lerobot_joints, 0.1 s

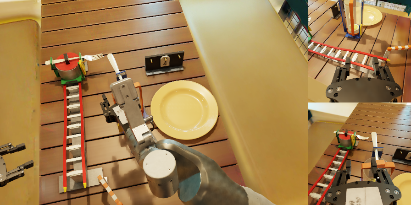R joints 23 -3 -55 -111 39 45 -59, 466 113 240, 91 29 -29, 30 -95 0, 39. L joints -58 98 82 -91 -72 -16 -66, 360 344 212, 39 -84 -37, -91 -42 0, 43. Camera 113 78 809, 49 -9 -87, -18 -98 0
{"right_j1.pos": 23.0, "right_j2.pos": -2.6, "right_j3.pos": -55.4, "right_j4.pos": -111.0, "right_j5.pos": 38.6, "right_j6.pos": 45.0, "right_j7.pos": -58.8, "right_grip.pos": 56, "left_j1.pos": -57.6, "left_j2.pos": 97.5, "left_j3.pos": 81.9, "left_j4.pos": -90.6, "left_j5.pos": -72.1, "left_j6.pos": -16.0, "left_j7.pos": -66.3, "left_grip.pos": 61}

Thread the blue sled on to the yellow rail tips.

{"right_j1.pos": 24.0, "right_j2.pos": 2.3, "right_j3.pos": -51.8, "right_j4.pos": -112.7, "right_j5.pos": 40.1, "right_j6.pos": 45.3, "right_j7.pos": -55.5, "right_grip.pos": 56, "left_j1.pos": -57.6, "left_j2.pos": 97.5, "left_j3.pos": 81.9, "left_j4.pos": -90.6, "left_j5.pos": -72.1, "left_j6.pos": -16.0, "left_j7.pos": -66.3, "left_grip.pos": 62}
